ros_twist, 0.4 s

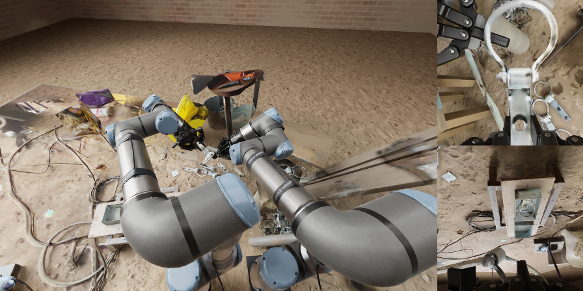R 415 34 456, -8 78 -62, -100 -7 4, 0. L 489 94 443, 2 -53 -85, -39 78 -49, 24. Camera -114 27 1090, 68 -2 -73, -5 -100 -3

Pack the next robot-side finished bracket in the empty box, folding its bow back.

right_twist: {linear: {x: 0.041, y: 0.035, z: 0.024}, angular: {x: 0.00, y: 0.00, z: 0.00}}
right_gripper: {position: 0.000}
left_twist: {linear: {x: 0.000, y: 0.000, z: 0.000}, angular: {x: 0.00, y: 0.00, z: 0.00}}
left_gripper: {position: 0.000}
